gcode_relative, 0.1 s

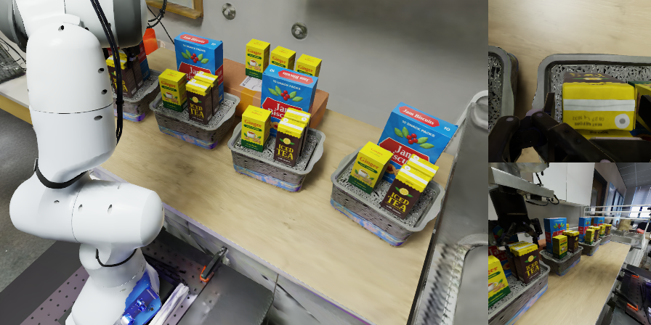R 455 417 200, -20 -3 -98, -18 98 1, 85. Camera -161 -398 790, 59 34 -73, 52 -85 2

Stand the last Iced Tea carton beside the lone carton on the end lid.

G91 G1 X-2.3 Y-2.0 Z13.8 A0.0 B0.0 C0.0 S85.1
